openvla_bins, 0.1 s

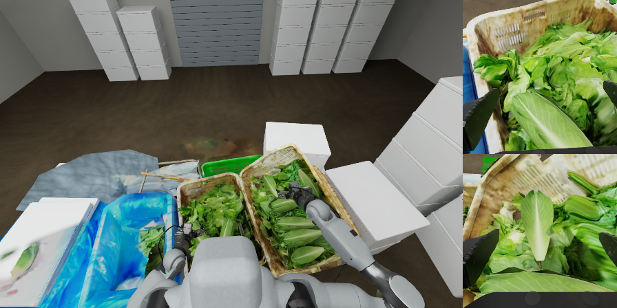R 309 197 1146, -23 -16 96, 95 -24 19, 100. L -218 414 1159, 12 -19 97, 99 5 -11, 100. Camera 1616, -2 -68 -73

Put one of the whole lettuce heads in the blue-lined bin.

128 128 128 128 128 128 255 128 132 130 120 124 120 218
